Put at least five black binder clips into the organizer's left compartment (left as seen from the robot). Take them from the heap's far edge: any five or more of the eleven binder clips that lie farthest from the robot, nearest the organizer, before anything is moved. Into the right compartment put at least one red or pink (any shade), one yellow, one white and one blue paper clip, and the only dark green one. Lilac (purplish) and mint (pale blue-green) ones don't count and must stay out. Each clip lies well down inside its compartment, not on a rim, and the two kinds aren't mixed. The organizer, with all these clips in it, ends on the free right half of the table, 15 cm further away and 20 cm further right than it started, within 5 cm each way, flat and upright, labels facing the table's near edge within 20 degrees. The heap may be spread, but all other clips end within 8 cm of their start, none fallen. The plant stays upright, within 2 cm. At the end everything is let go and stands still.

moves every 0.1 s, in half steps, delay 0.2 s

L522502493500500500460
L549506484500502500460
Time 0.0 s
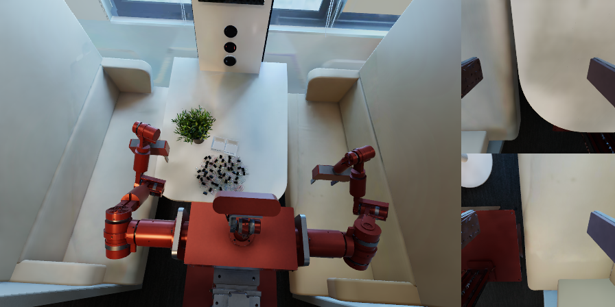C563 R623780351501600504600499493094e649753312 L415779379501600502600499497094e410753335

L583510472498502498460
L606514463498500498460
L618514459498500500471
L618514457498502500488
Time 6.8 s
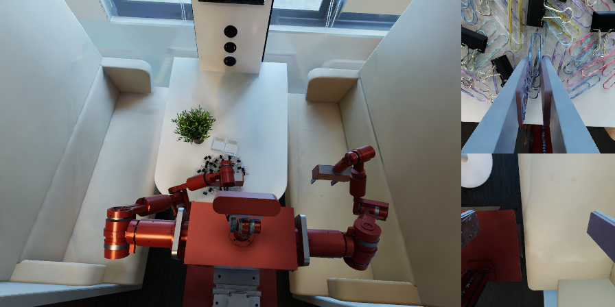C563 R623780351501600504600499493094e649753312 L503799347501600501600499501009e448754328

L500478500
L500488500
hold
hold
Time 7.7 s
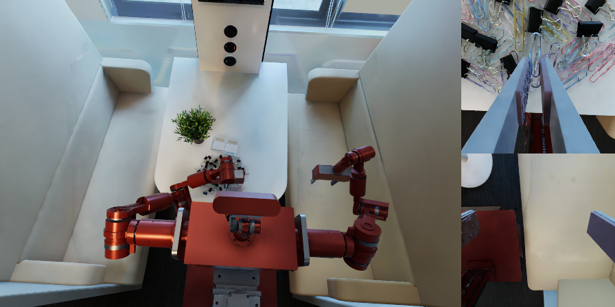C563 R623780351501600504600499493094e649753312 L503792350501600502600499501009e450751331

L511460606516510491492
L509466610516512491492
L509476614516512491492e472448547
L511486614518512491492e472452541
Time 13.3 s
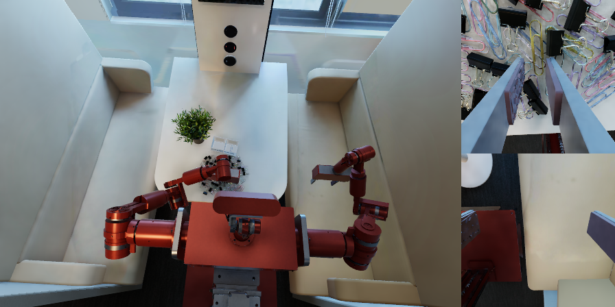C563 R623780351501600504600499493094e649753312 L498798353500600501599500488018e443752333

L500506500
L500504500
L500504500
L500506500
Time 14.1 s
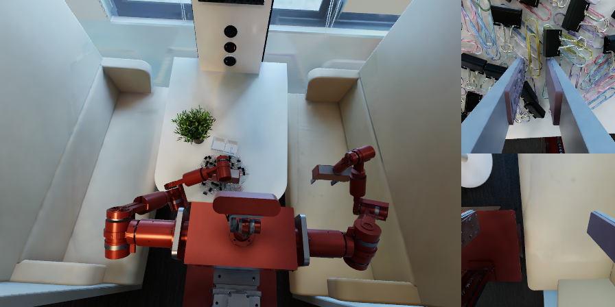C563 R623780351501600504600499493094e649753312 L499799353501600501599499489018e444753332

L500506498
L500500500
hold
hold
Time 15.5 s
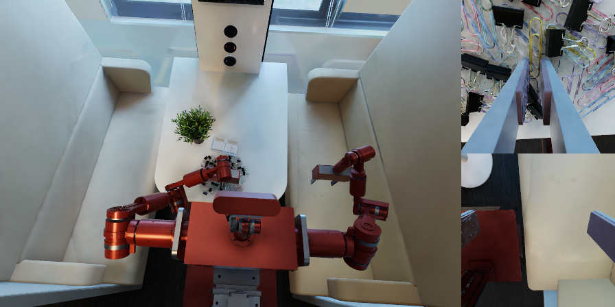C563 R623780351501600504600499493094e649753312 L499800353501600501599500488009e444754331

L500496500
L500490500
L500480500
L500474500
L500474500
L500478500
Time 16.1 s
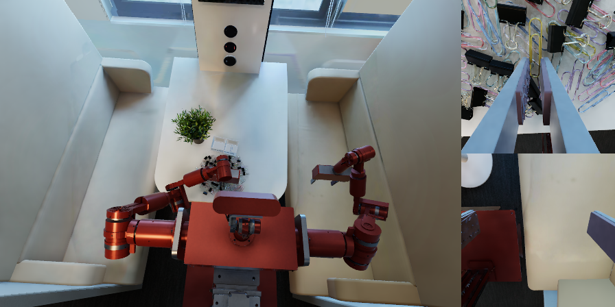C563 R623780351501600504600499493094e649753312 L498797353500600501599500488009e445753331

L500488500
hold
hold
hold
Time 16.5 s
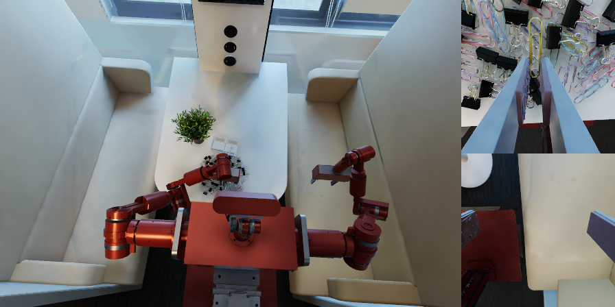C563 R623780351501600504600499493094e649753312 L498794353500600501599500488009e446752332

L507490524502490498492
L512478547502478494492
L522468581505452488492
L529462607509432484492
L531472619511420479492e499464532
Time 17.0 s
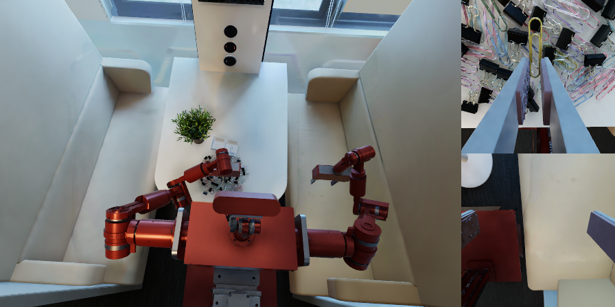C563 R623780351501600504600499493094e649753312 L499792357502600501600498496009e447750334

L534486623511412475492e495468528
L528494623511420479492
L530498623509428482492
L527502599505456488492
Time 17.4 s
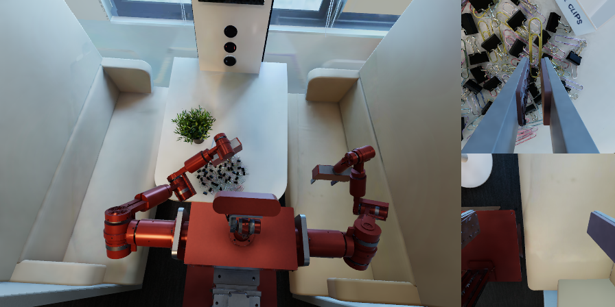C563 R623780351501600504600499493094e649753312 L507786385514598515579480558009e449742339

L520506579504480494492
L514520553502492498492
L510534536
L503538518
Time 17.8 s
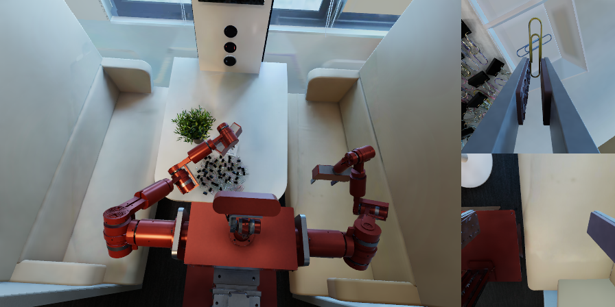C563 R623780351501600504600499493094e649753312 L511787404516596523558472577009e451733344

L500534504
L500524500e486498509
L500518500e484494511
L498510500500500500514
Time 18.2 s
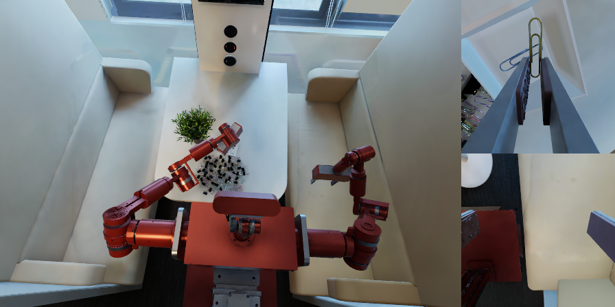C563 R623780351501600504600499493094e649753312 L512794409516596524557471577009e451730346

L498504500500498500510
hold
hold
hold
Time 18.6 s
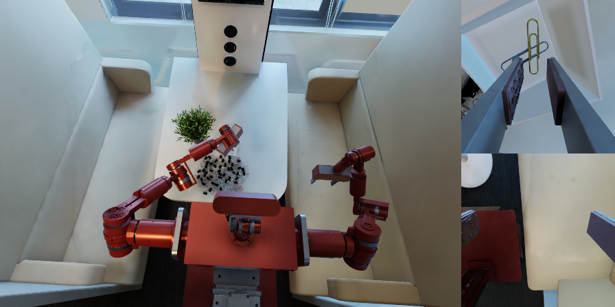C563 R623780351501600504600499493094e649753312 L513797408516596523557472577020e450729347

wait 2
L500476500
L500450500
L489444486498508504500
L479450469496516506500
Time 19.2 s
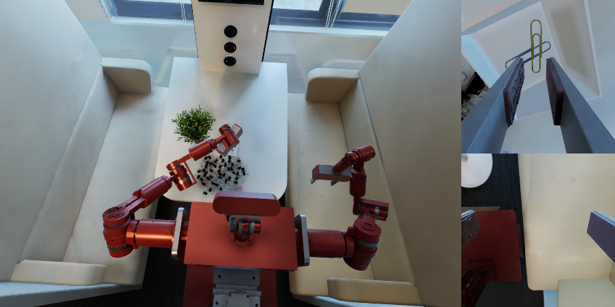C563 R623780351501600504600499493094e649753312 L512794408515596523557473577019e449729347

L455480436491526512500
L436506409485536517500e446528506
L429522397483542519500e448534500
L427526397483542519500
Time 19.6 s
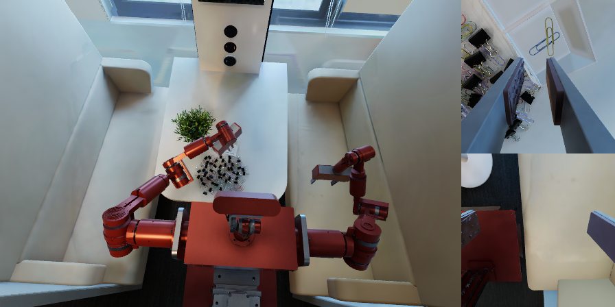C563 R623780351501600504600499493094e649753312 L506785398512598516570480569019e445729349

L438528407485534515500
L446528422489524513500
L466528452494514508500e487542477
L481528475e497540474
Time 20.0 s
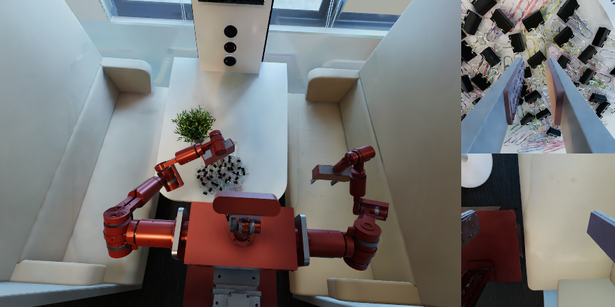C563 R623780351501600504600499493094e649753312 L493791378503600503587496549019e435737348

L491522488
L498514496
L500506500
hold
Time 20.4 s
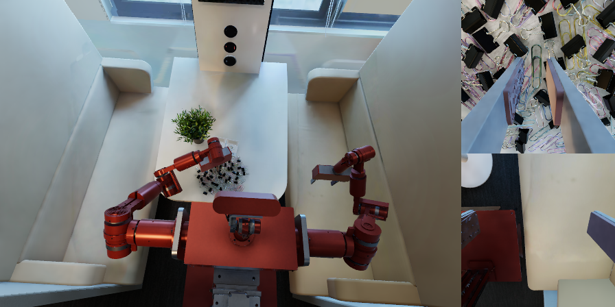C563 R623780351501600504600499493094e649753312 L489796372500600501589499545019e434743344

hold
hold
L498500500500500500481
L498502500500500500481
L498502500
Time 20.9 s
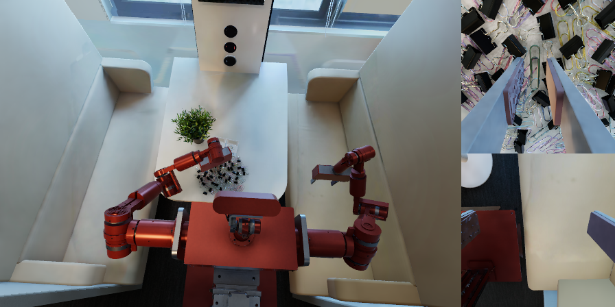C563 R623780351501600504600499493094e649753312 L489796372500600502589499545011e433743344

L498504500
L498506500e507512488
L500506498e509514488
L502504498
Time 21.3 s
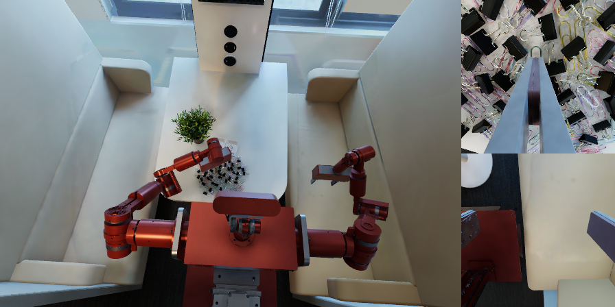C563 R623780351501600504600499493094e649753312 L488797373500600502589499545000e433744344

L500504500
L500504500
L500506500
L500506500
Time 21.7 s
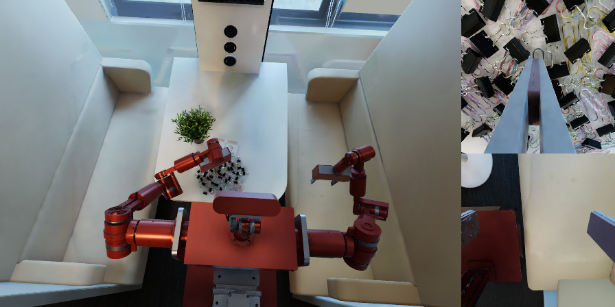C563 R623780351501600504600499493094e649753312 L488798372500600502589499545000e434745342

L500504500
L500504500
L500504500e506510492
L498504500e506510490
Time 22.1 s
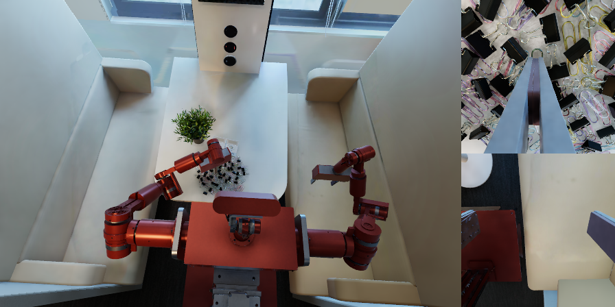C563 R623780351501600504600499493094e649753312 L488798372500600502589499545000e434746342

L500502498500500500526
L500500500500498500526
L500500500500498500516
hold
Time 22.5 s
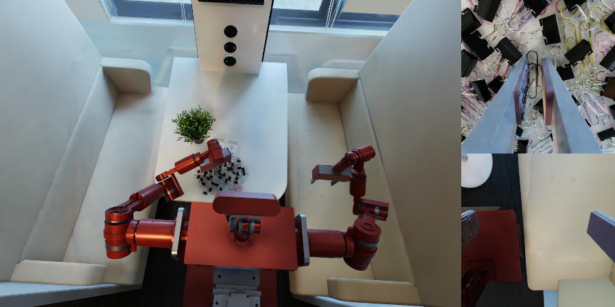C563 R623780351501600504600499493094e649753312 L488799373500600502589499545018e435747341

hold
hold
L500502500500500500492
L502502500500500500492
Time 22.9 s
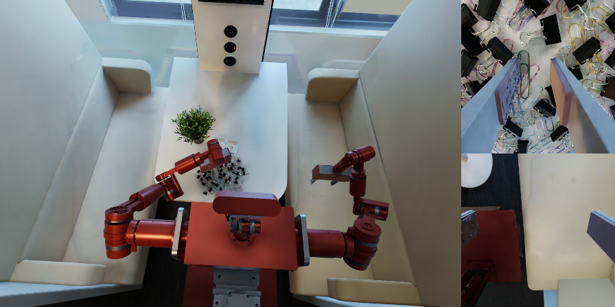C563 R623780351501600504600499493094e649753312 L488799373500600502589499545026e435747341

L500500500
hold
hold
hold
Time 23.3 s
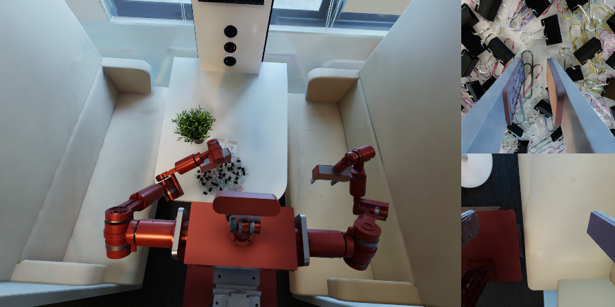C563 R623780351501600504600499493094e649753312 L488799373500600502589499545019e435747341

L502492500
L500486500
L496490496
L494496494
L496500496
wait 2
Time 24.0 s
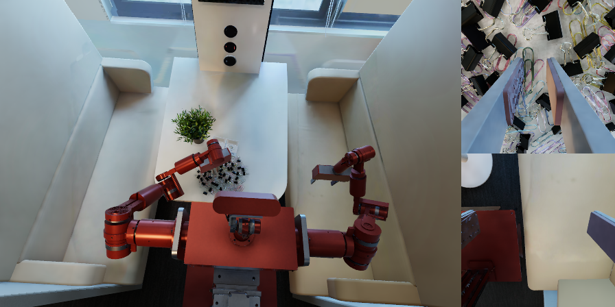C563 R623780351501600504600499493094e649753312 L488798372500600502589499545019e435747341

hold
L498500498
hold
L498502498
L496502496500502498500
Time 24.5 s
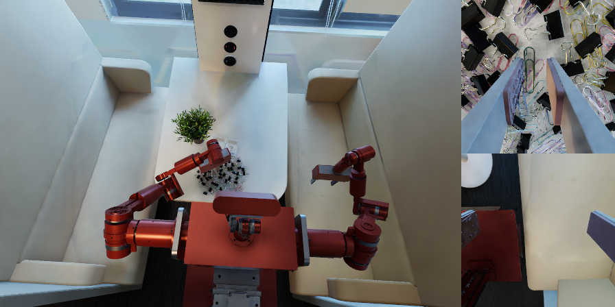C563 R623780351501600504600499493094e649753312 L488797371500600502589499545019e435747341

L496502498
L498504500
L500504500
L500504498
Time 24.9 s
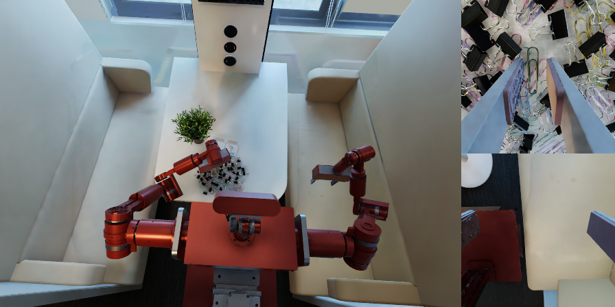C563 R623780351501600504600499493094e649753312 L487798371501600502589499545019e434748340

L500504498
L500506500
L500506500
L500504500
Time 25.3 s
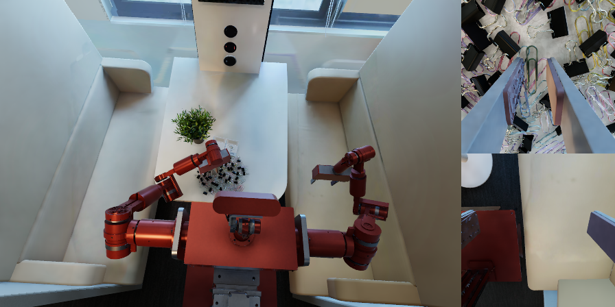C563 R623780351501600504600499493094e649753312 L487799371501600502589498545019e434748340

L500500500
hold
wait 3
L500500500500500500520
L500500500500500500520
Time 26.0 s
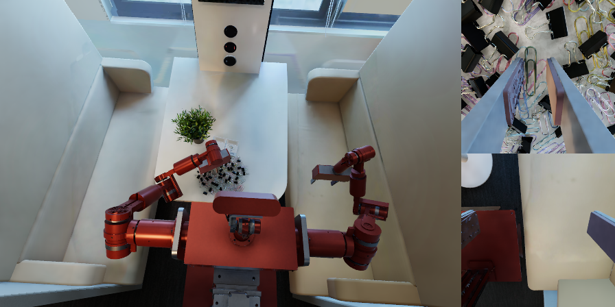C563 R623780351501600504600499493094e649753312 L488799371501600502589498545019e433748340

L500500500500500500508
hold
hold
hold
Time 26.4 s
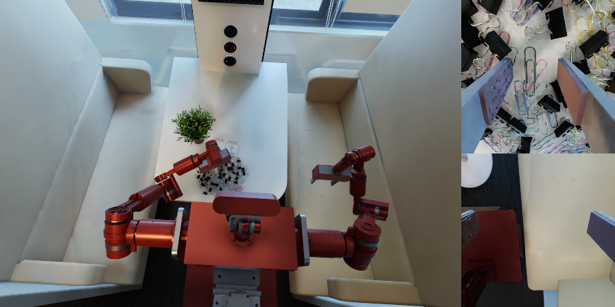C563 R623780351501600504600499493094e649753312 L488799371502600502589498545039e433748340

L500490500
L500478500
L500484500500500500479
L502494500500500500479
L498504502500500500491
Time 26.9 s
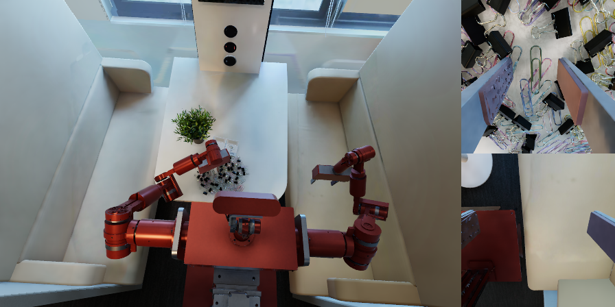C563 R623780351501600504600499493094e649753312 L487798371500600501590499545033e433748340

L496510504
L498508502
hold
hold
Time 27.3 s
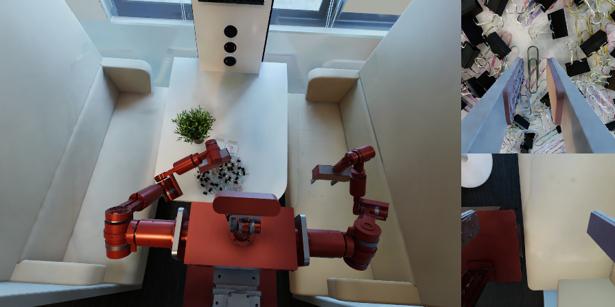C563 R623780351501600504600499493094e649753312 L487798371501600501590498544019e434748341

hold
L498500500
L498502498
L496504498500498500500
L496502498
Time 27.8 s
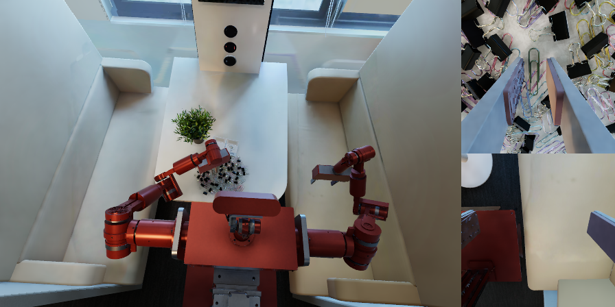C563 R623780351501600504600499493094e649753312 L487798371501600501590499544019e433748340

L498504500
L500504500
L500504500
L500504500
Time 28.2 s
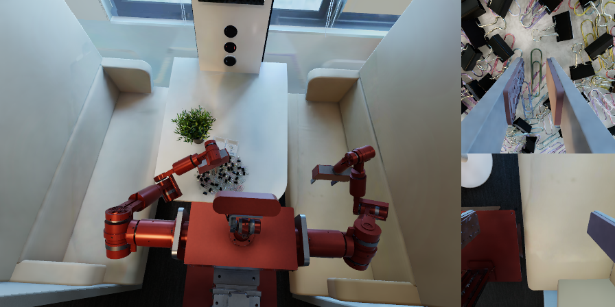C563 R623780351501600504600499493094e649753312 L486798371501600502589498545019e433748340

L500506500
L500506500
L500504500
L500504500
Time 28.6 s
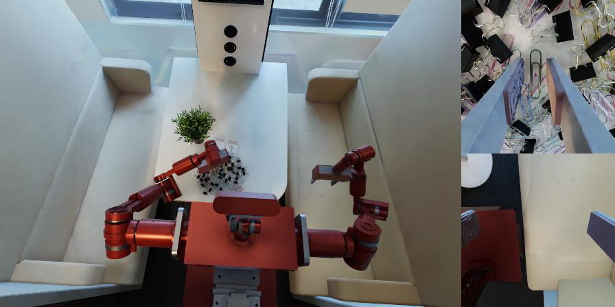C563 R623780351501600504600499493094e649753312 L486799371501600502589498545019e433749340

L500506500
L500500500
L500500500
L500500500
L500498500
L500496498
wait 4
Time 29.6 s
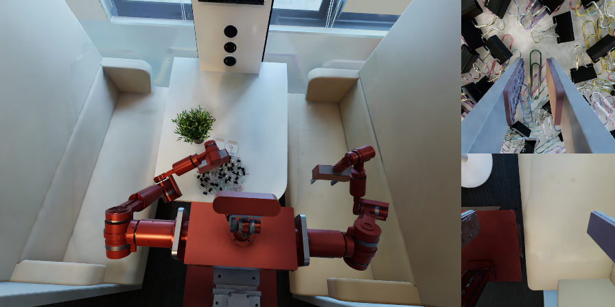C563 R623780351501600504600499493094e649753312 L486800371501600502589498545019e432749340

L498500500500500500481
L498500500500500500481
L500500500500500500492
L500500500500500500492
L500500500500500500492
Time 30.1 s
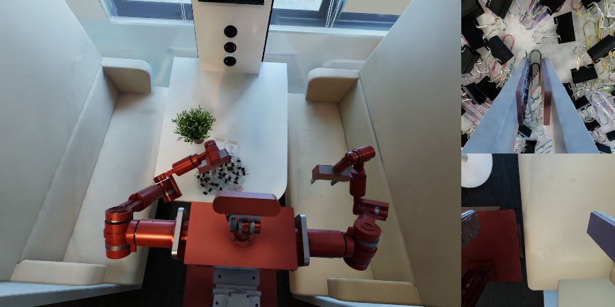C563 R623780351501600504600499493094e649753312 L486800371501600502589498545008e432749340

L500496500
L500490500
L500482500
L500474500
L500474500
L500478500
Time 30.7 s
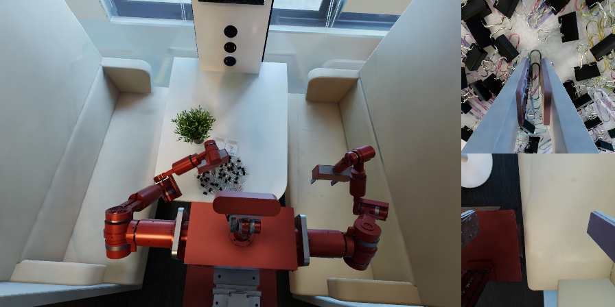C563 R623780351501600504600499493094e649753312 L485798371500600501589499545008e433748340

L500488500
hold
hold
hold
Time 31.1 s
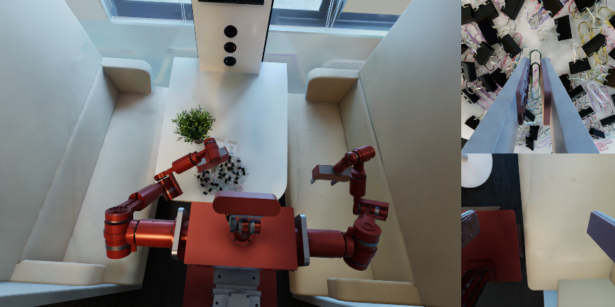C563 R623780351501600504600499493094e649753312 L485794371500600501589499545008e433747341

L511486516502500498492
L519472531504498498492
L537456558512498491492
L552446578517498487492
L560460591519496487492
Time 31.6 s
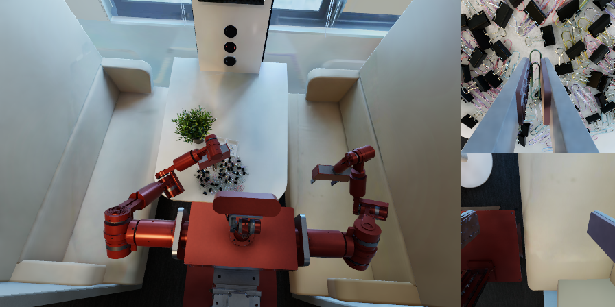C563 R623780351501600504600499493094e649753312 L487791374501600502589498546008e435744343

L565480597521496485492
L560494593519496487492
L556498588516496489492
L545512568508498494492e525456513
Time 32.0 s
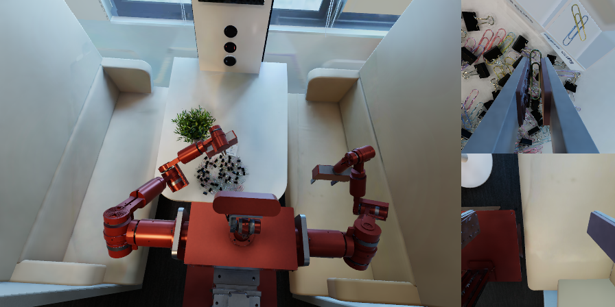C563 R623780351501600504600499493094e649753312 L500784392511598516587482547008e440736347

L530528551e523458511
L517536527
L508540508
L502538502
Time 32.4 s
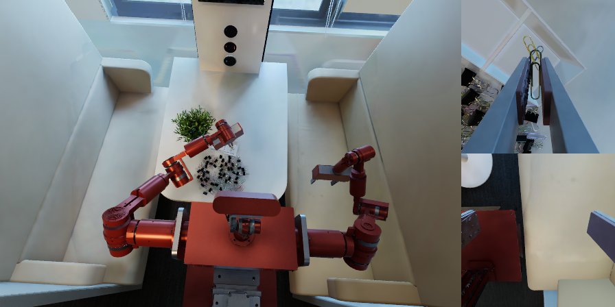C563 R623780351501600504600499493094e649753312 L509787408516596523584475547008e446727349

L500534500
L500522500
L500516500
L500508500502500500514
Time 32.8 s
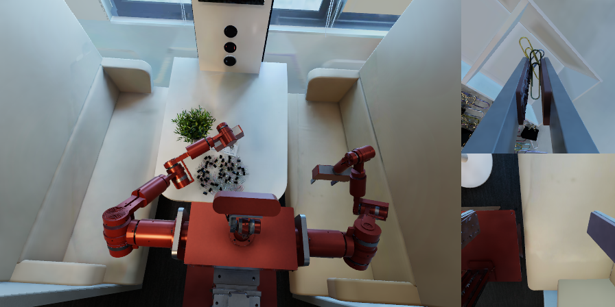C563 R623780351501600504600499493094e649753312 L510794409516596523584475547008e447728348

L500504500502500500510
hold
hold
hold
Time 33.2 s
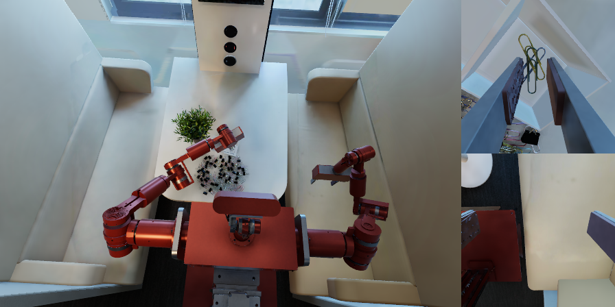C563 R623780351501600504600499493094e649753312 L511796409516596524585474547020e447730348

hold
L500478500
L500454500
L501448482496490500500
L500452464492480502500
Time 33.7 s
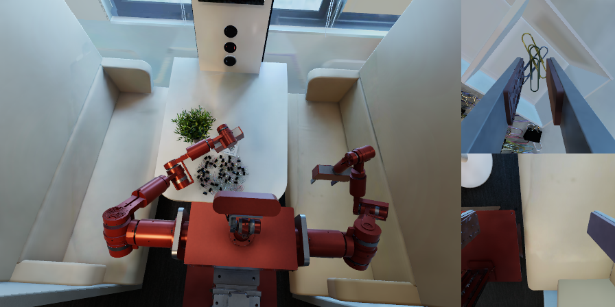C563 R623780351501600504600499493094e649753312 L510794408515596524585475546019e447729348

L499482430484460505500
L501504398478442505500
L503520382474436505500
L501524382472432505500e510512490
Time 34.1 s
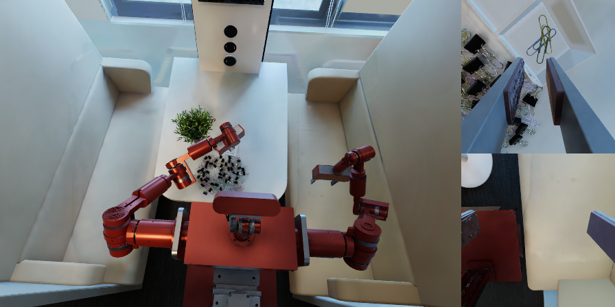C563 R623780351501600504600499493094e649753312 L510786398509598519571481568019e450728347

L499526400478448505500
L500528416486464505500
L502528446492480502500
L501526474
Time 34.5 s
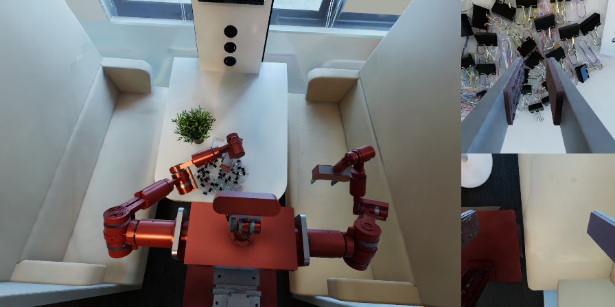C563 R623780351501600504600499493094e649753312 L510791375501600504535496594019e452733344

L500518490
L500512496
L500506500
hold
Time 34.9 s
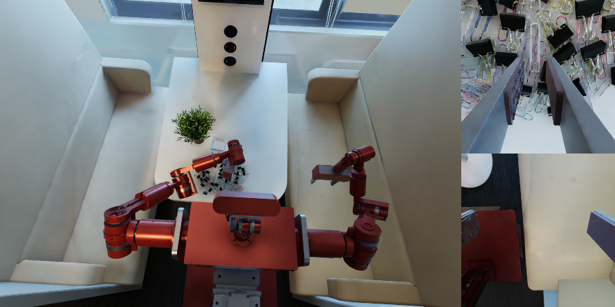C563 R623780351501600504600499493094e649753312 L510795369500600501531499595019e452737341

hold
hold
L500500498500500500481
L498502496500502500481
L498502496
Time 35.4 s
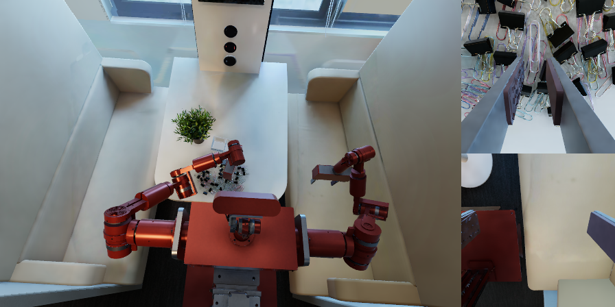C563 R623780351501600504600499493094e649753312 L511796369500600501531499595011e452737341

L498500496500504500500
L498500496
L498502496e504510492
L496502494500504500500e504510490
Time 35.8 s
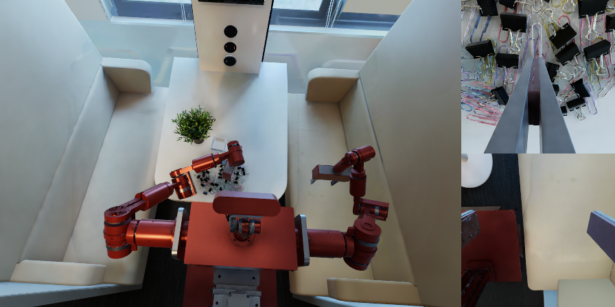C563 R623780351501600504600499493094e649753312 L510796369500600501532499595000e452738341

L498500496
L500502498
L500504500
L500504500
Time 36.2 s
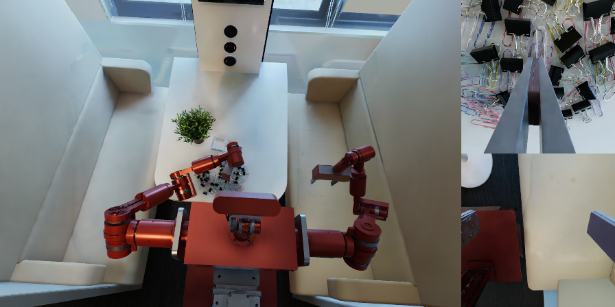C563 R623780351501600504600499493094e649753312 L509797368500600502534499594000e452740340

L500504500
L500504500
L500506500
L500506500
